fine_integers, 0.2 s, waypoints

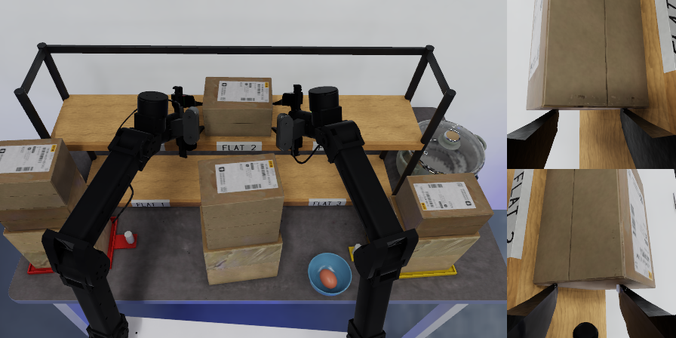R 482 -79 358, 66 60 -46, 57 1 82, 59. L 481 113 354, 75 -51 -41, -49 -2 -87, 58. Camera -246 -16 1084, 61 -1 -79, 2 -100 2
48237,-7913,35782,14274,20565,14786,5877,48115,11301,35431,-14039,19104,-14497,5822

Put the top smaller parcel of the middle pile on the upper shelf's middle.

48337,-7596,35757,14088,20627,14765,5906,47729,10523,35631,-13745,19469,-14823,5920
